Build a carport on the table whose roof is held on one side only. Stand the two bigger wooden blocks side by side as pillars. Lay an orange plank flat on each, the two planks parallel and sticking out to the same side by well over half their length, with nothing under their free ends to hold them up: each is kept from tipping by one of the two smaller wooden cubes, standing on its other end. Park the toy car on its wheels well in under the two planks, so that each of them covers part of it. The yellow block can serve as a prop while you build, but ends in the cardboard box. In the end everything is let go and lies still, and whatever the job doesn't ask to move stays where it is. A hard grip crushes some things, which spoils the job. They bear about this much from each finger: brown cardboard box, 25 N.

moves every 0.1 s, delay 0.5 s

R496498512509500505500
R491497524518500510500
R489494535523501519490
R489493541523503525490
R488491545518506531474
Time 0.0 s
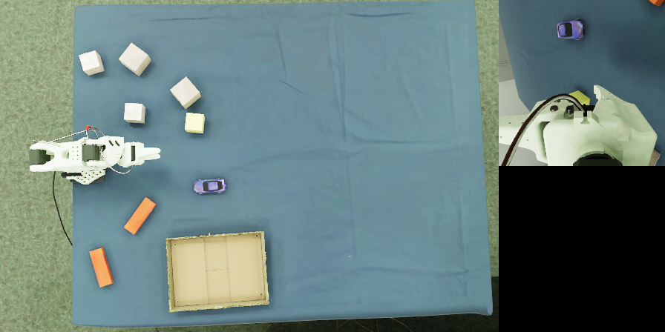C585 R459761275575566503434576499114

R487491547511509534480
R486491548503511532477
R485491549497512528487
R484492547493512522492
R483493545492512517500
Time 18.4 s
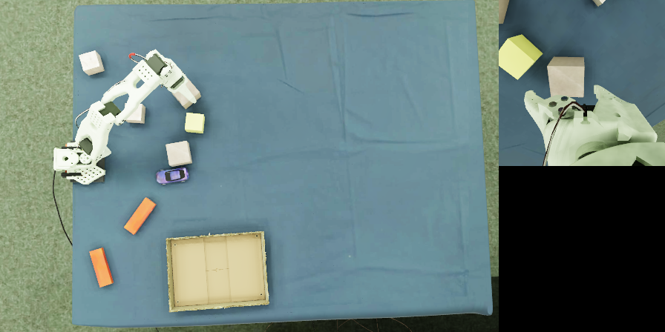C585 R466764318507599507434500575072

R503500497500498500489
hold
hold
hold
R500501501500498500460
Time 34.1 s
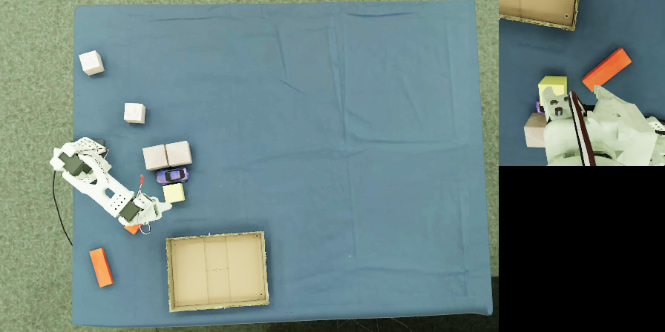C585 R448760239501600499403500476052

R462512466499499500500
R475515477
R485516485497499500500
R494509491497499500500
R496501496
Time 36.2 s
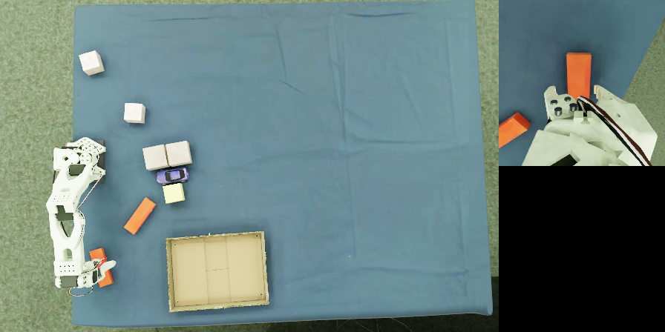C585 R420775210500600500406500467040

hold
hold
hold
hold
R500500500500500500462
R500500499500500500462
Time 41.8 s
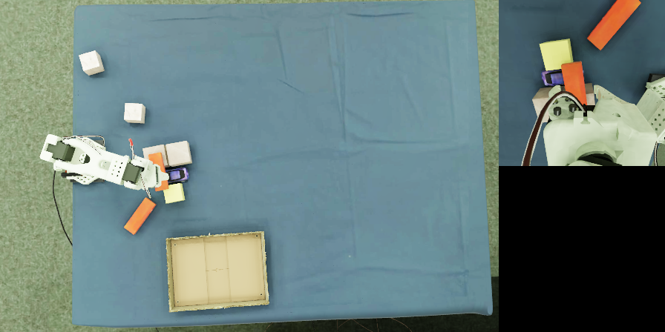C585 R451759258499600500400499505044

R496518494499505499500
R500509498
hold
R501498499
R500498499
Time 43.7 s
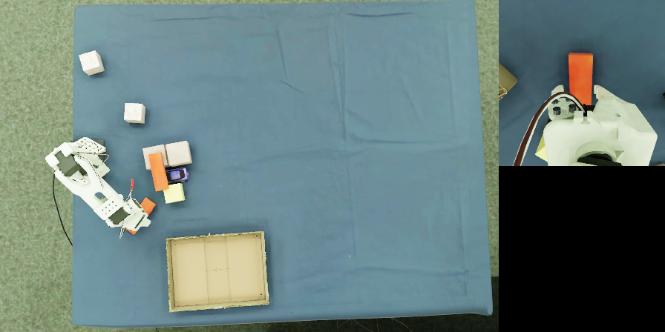C585 R442775241500600500418500558038

hold
hold
R501500500500500500463
R500500500500500500463
R500500500500500500473
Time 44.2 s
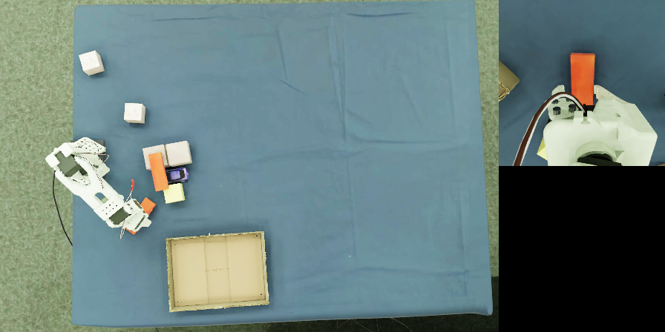C585 R443775240501600499418501558037

R500500500500500500473
R500500500500500500473
R500491500
R500482500
R500480500
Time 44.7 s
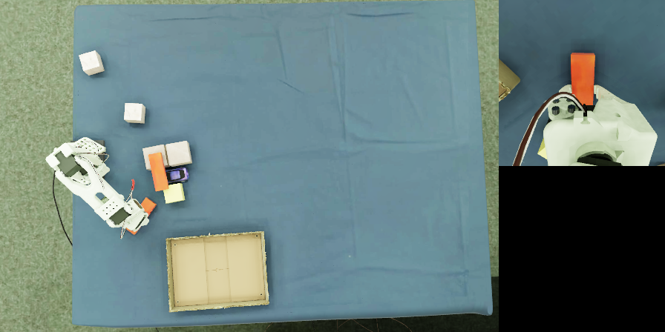C585 R443774240501600499418501558028

R500483501499499500490
R500490501
R501496500
hold
hold
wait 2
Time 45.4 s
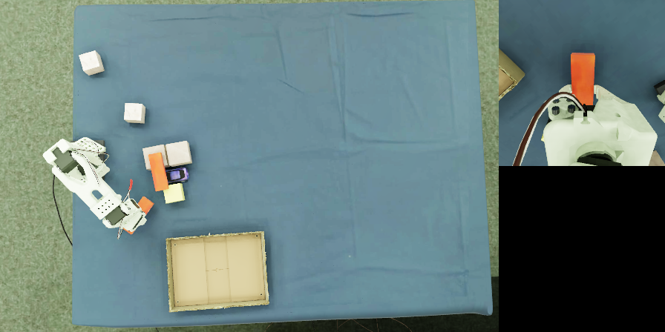C585 R443768241500600500418500557028

hold
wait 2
R501486501500498500490
R503473502499497499490
R515470514498485498490
R524472527500473500490
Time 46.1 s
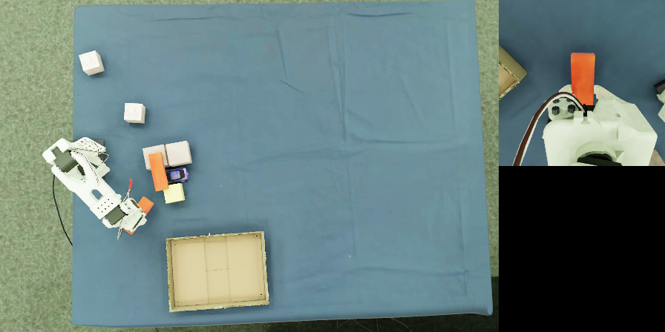C585 R443768241500600500418500557028

R534483537499464499490
R541494543499460498490
R540506545500463500490
R539510542500467500490
R522520528500480503490
R507527515500490504490
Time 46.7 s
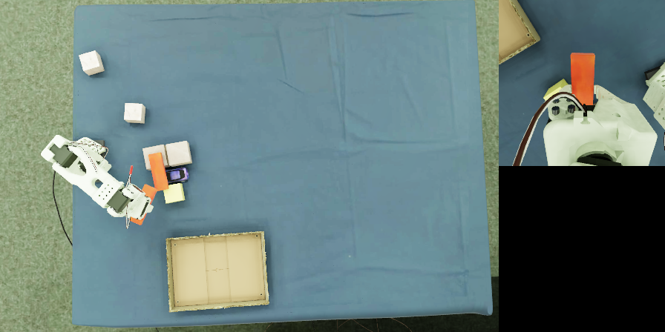C585 R452754251503600498404503527028

R500522505500497503490
R499515500
R500508499
R498505499
R498504499
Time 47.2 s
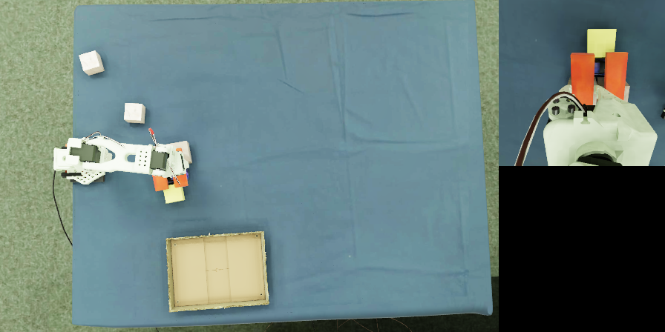C585 R467760268502600500402502481028

R499503499
R499503499
R499503499
R500503500
R499502500
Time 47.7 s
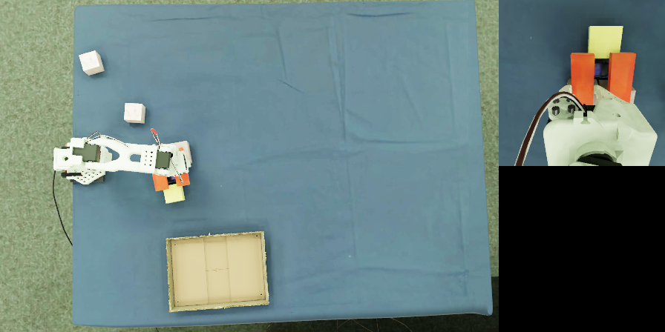C585 R467763269501600500402501480028

R499502500
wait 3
R499501499500500500514
R499500499500500500514
R496499499500501501512
R496495498
R498483502500498498500
R502471505500496495500
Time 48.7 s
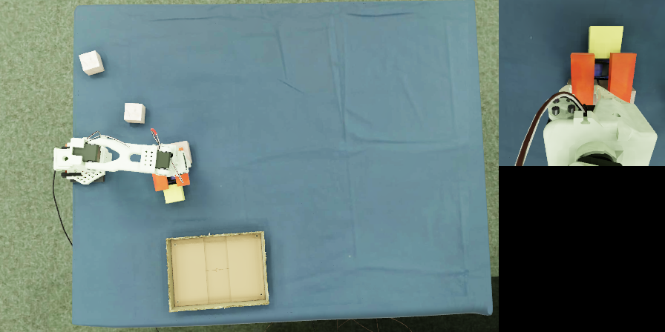C585 R467763269502600500402501480028

R494473517500485496500
R480481528500476500500
R476491532500470500510
R478498531501468497510
R482501523501476496513
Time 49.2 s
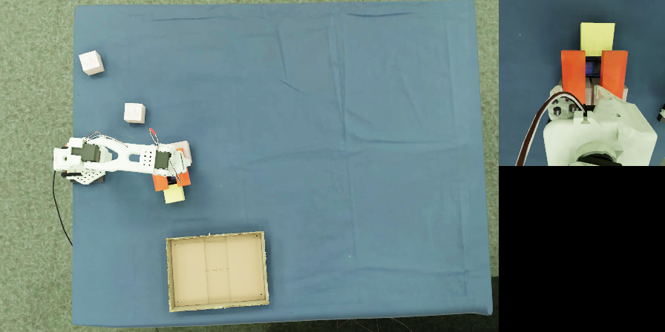C585 R465761269498600500402498479040

R486501516501483497508
R494499508501491498505
R499497502501497498500
R501496500
R501496500
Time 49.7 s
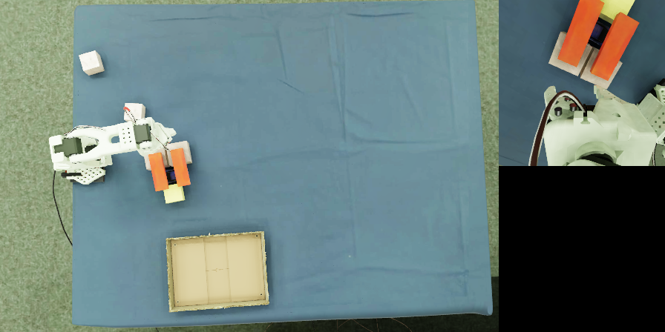C585 R455758284499600500424499436051

R502496501
R502496501
R501497500
R501498500
hold
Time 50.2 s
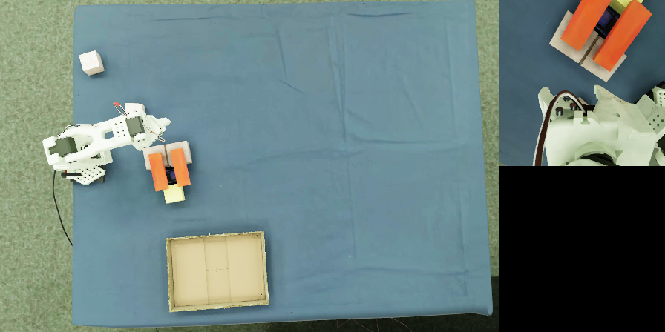C585 R453758286499600500429499430056

hold
hold
R494501507500491500500
R487504514500481500500
R478510521500471500507
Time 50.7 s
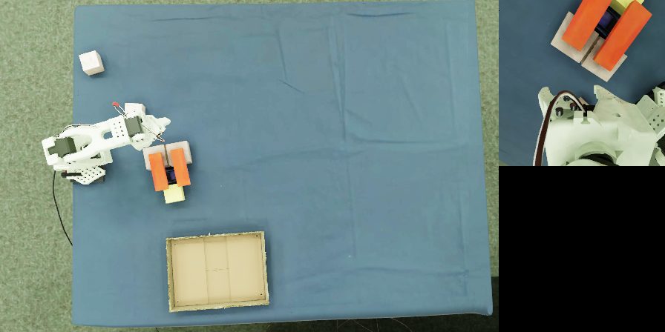C585 R453758286500600500429500430056

R474515524500464500507
R470522520499462501505
R469527517499463501500
R479529509498478502500
R490528502498493502500
R498516503499500501486
R501504507500502500486
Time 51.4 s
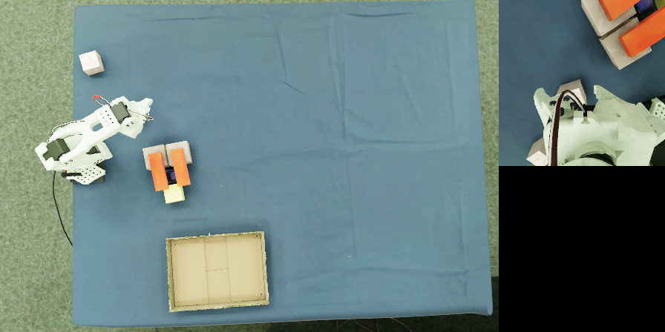C585 R443763296502600501475502403062

R502500507500502500489
R502500503
hold
hold
hold
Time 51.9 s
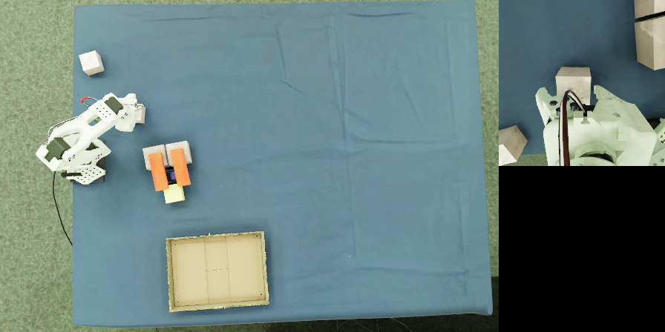C585 R438772300501600501496501400051

R500501501500501500460
R500500501500501500460
R500500500500501500460
R500500501500500500460
R500500500500500500461
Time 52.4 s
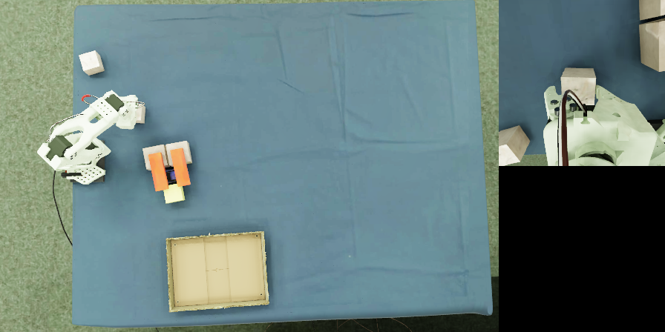C585 R439772301501600501496501400048

R501491499
R502482498501499499490
R504480497501498499490
R505484495
R503491496
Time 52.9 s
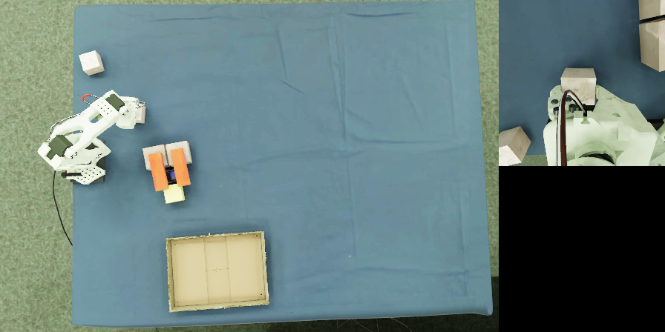C585 R439772301501600501495501400040

R502496499
R500498499
R500498499
R500498499
R500498499
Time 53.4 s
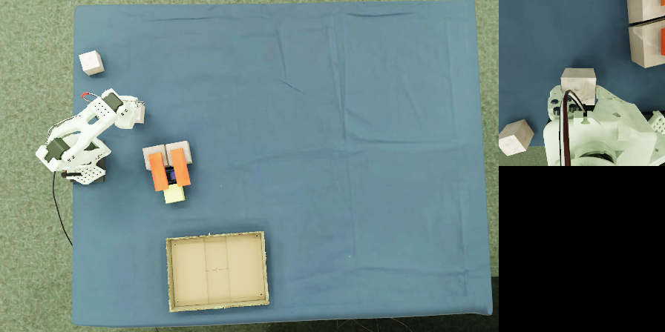C585 R440766300500600500494500400040

hold
hold
hold
R510495492499497501490
R520491484499494501490
R531483475499492501490
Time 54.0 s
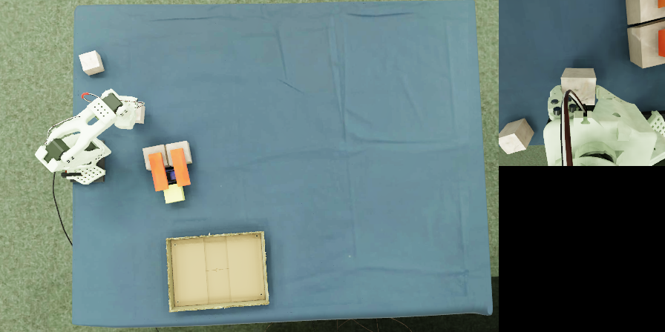C585 R440765300501600501495501400040

R538477469499489501490
R544478463501489497490
R545483458500489493490
R533497467499493497490
R521509479499496503490
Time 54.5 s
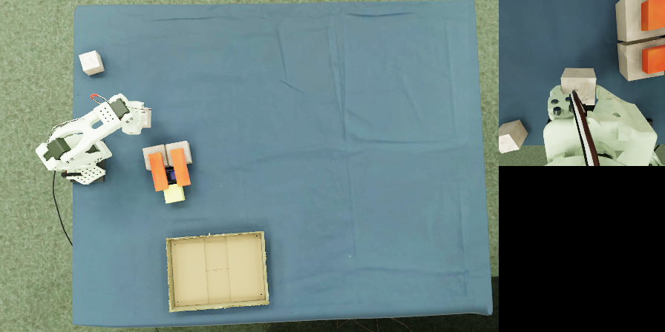C585 R447761293500600500505500400040

R507514491500498506490
R500513498500500505490
R498509501500499504490
R498505501
R498504501
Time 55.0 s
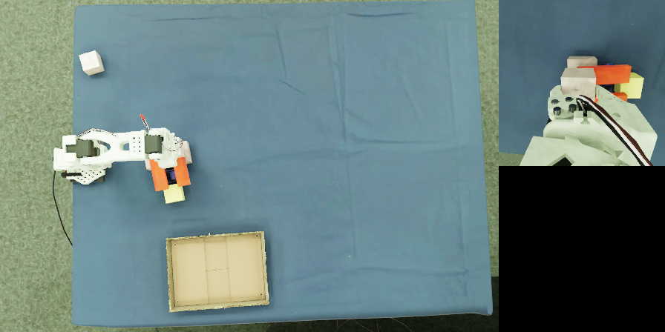C585 R466755276504600500522499402040

R499504501
R499504501
R499504501
R499503501
R499503500
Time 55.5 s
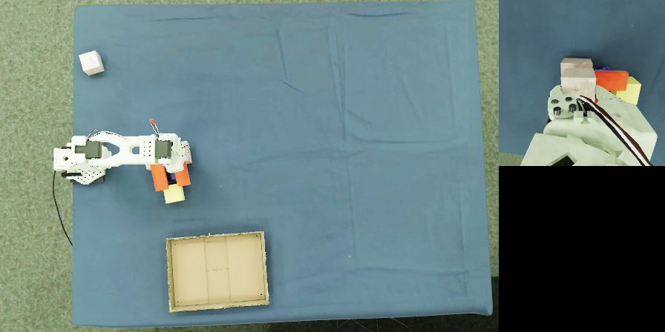C585 R466757275502600500521500402040

R499503500
R499502500
R499502500
R499502500
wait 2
R500501500500501500514
R500501500500500500513
R501498497500500500511
R504490495500500496500
R501482497500500492500
R498475500500501488500
R500467503500499480500
R500466505500497478500
R485478520501486486500
R469493536500475497500
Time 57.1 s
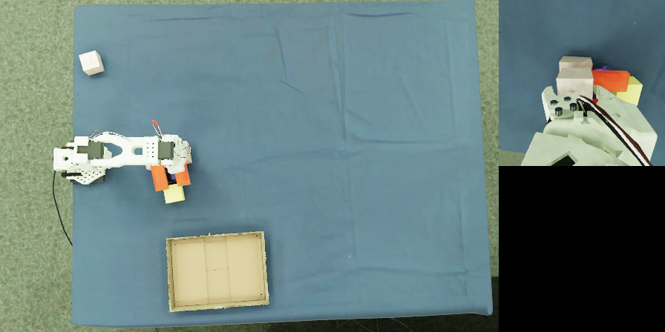C585 R466758274500600500522500403051

R461504542499466503500
R460509542498462504500
R460514541495460509509
R462517539491459512509
R469515540493462507509
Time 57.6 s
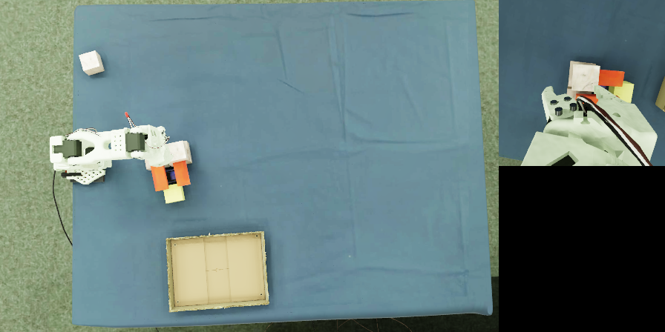C585 R460747282522598503539495408051

R475510542499466501500
R482505533502475499500
R486503522502483499500
R493500511502492499500
R499496505503497498500
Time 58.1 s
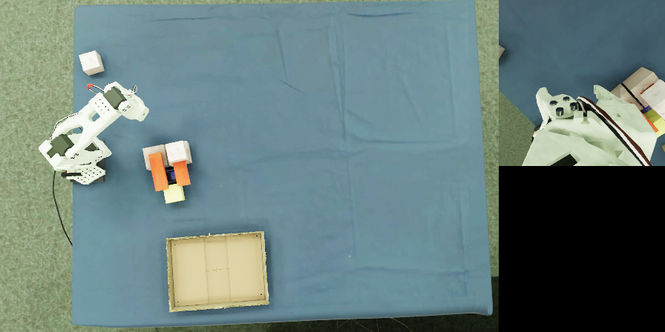C585 R440756304500600500590500457060

R501495504503500498500
R501495503503500498500
R501495503503500498500
R501495503503500498500
R501496503
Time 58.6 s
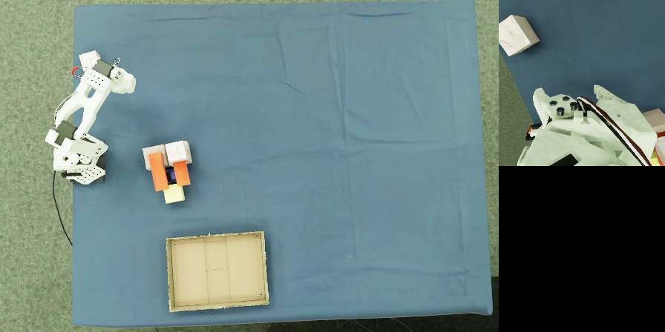C585 R434759313499600498598501482062

R500498501
hold
hold
hold
hold
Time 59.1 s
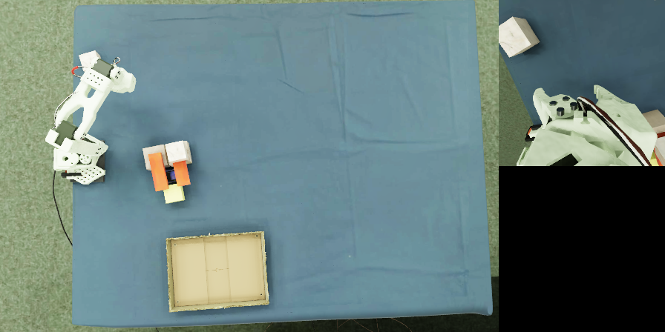C585 R435759313500600500598500482062

R493502510500493500500
R486503521501485499500
R476509531501478500500
R468513536501474500500
R464519535500475500500
R464522533500478500500
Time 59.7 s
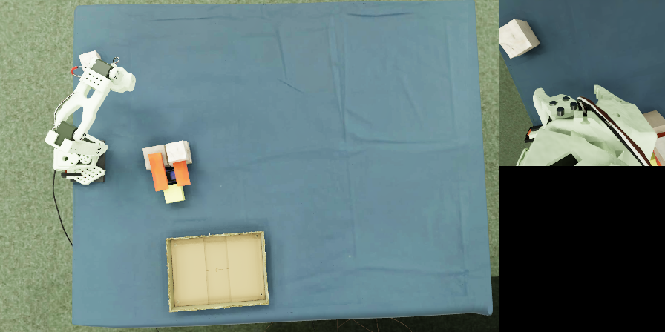C585 R433758315501600501599500486062

R477527516498487500500
R490529500496497500500
R495518495496501500485
R495506496498501500485
R496501499501500500489
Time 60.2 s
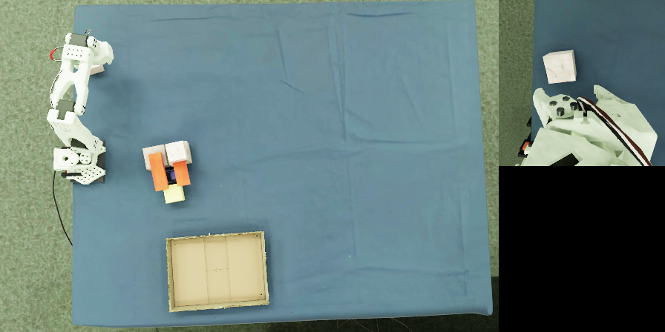C585 R418766332500600502597499526062

hold
hold
hold
hold
R500501499499501500460
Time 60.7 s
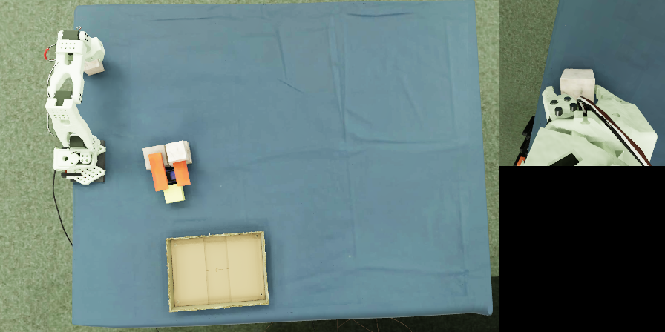C585 R414772333500600501595500532048

R501500500500501500460
R501500500500500500461
R500500500500500500461
R501500500500501500461
R506490499500503500490
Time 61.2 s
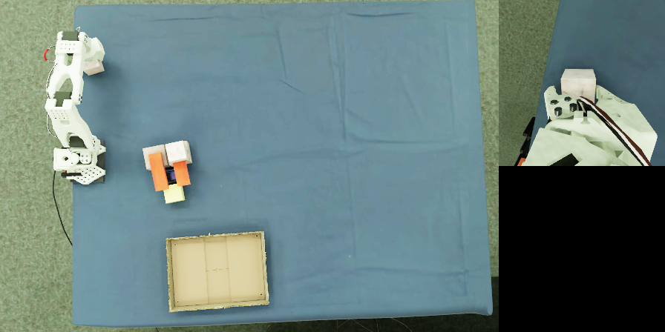C585 R414772333500600501595500531040

R511480499501505500490
R518481489499510500490
R523488481498513500490
R520494481497512500490
R515494488499509500490
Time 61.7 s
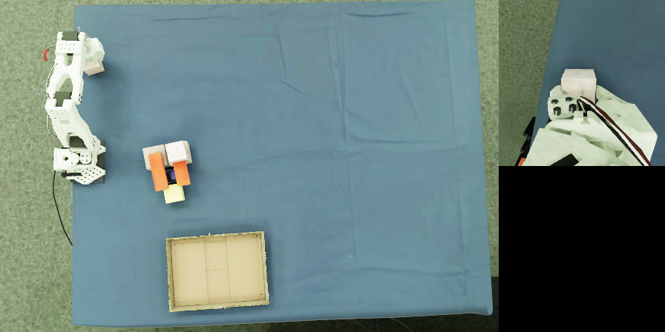C585 R414772332500600500595500531040

R509495495501505500490
R503498497
hold
hold
hold
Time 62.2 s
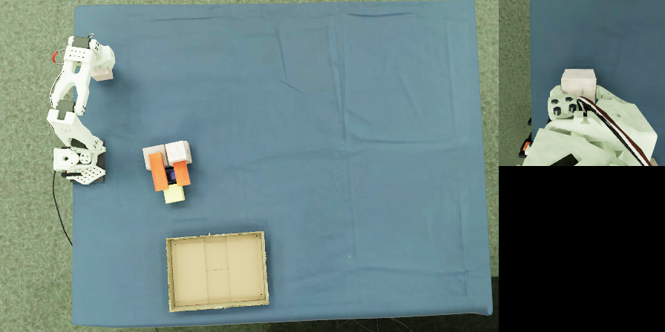C585 R423766326500600500599500514040

R509489496501506500490
R516478493503510499490
R526482477500520500490
R533490462497527501490
R535495449496535502490
R534494447499540501490
